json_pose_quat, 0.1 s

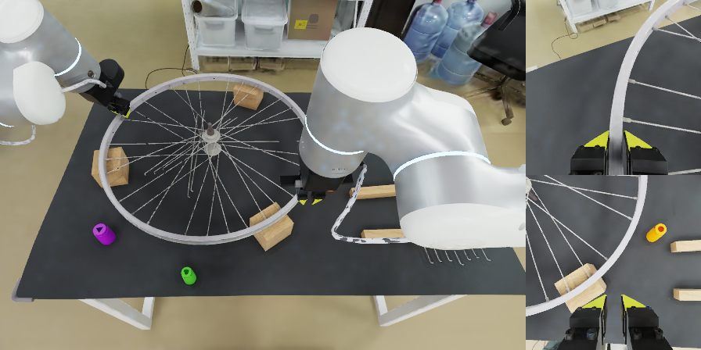R 465 -105 171, 12 1 -99, 5 -100 0, 15. L 797 388 84, 32 -13 -94, -39 -92 0, 14. Camera 150 15 722, 56 -4 -83, -1 -100 4
{"right": {"position": [0.465, -0.105, 0.171], "rotation": [0.002, -0.998, -0.026, -0.058], "gripper": 0.015}, "left": {"position": [0.797, 0.388, 0.084], "rotation": [0.035, 0.965, -0.194, 0.171], "gripper": 0.014}}

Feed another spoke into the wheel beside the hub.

{"right": {"position": [0.456, -0.142, 0.161], "gripper": 0.020}, "left": {"rotation": [0.035, 0.965, -0.193, 0.171], "gripper": 0.000}}
